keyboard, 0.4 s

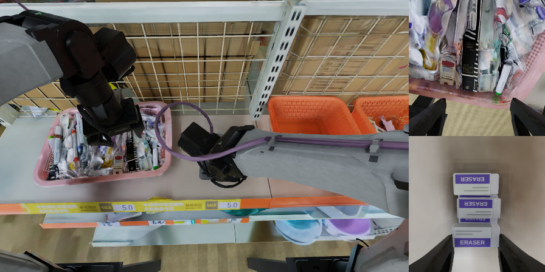R 43 519 207, 3 95 31, 100 0 -9, 41. L -189 382 232, 0 100 -1, 93 0 37, 61. Camera 554, 0 85 53, 100 0 0

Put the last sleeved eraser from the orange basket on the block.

R> x10
